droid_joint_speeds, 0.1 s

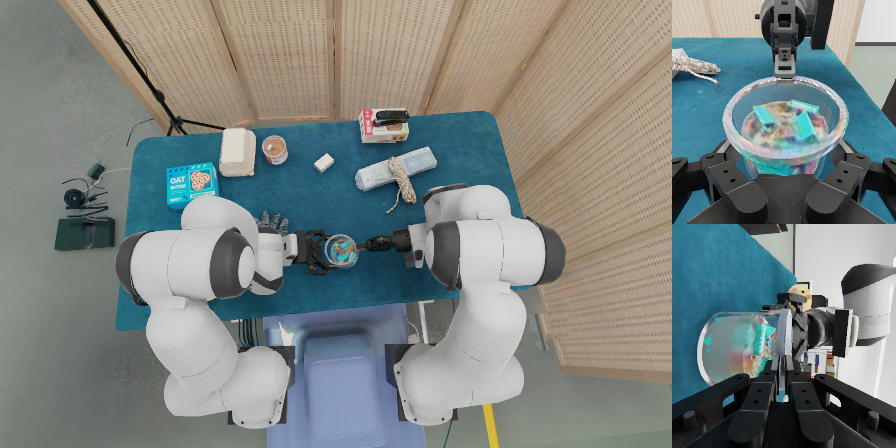R joints 6 27 -12 -142 79 95 55, 362 -67 94, -8 97 -21, -1 21 98, 5. L joints 9 24 -15 -149 -96 121 128, 356 14 53, 7 -91 -40, -100 -8 0, 83. Camera 75 20 1170, 32 -1 -95, -2 -100 0

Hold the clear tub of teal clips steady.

[0.00, -0.04, -0.01, -0.01, -0.01, 0.00, 0.02, 1.00, 0.01, -0.01, 0.00, 0.00, 0.01, 0.00, -0.01, 0.09]
